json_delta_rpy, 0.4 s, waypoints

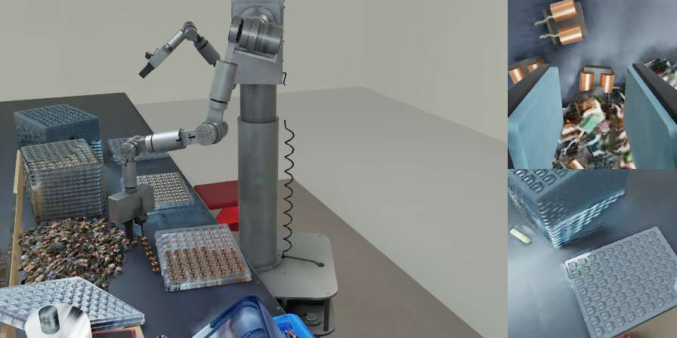R 528 -415 404, 72 -3 -69, -1 -100 3, 82. L 395 450 41, -1 0 -100, 56 83 0, 28. Base. Camera -67 2133 885, 4 -94 -34, -100 -5 0

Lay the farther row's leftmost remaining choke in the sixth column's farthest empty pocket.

{"right": {"position": {"x": 0.0, "y": -0.2, "z": 0.0}, "rotation": {"roll": 0.0, "pitch": 0.1, "yaw": 0.0}}, "left": {"position": {"x": 0.4, "y": -0.8, "z": -18.8}, "rotation": {"roll": 0.0, "pitch": 0.0, "yaw": -1.1}}}
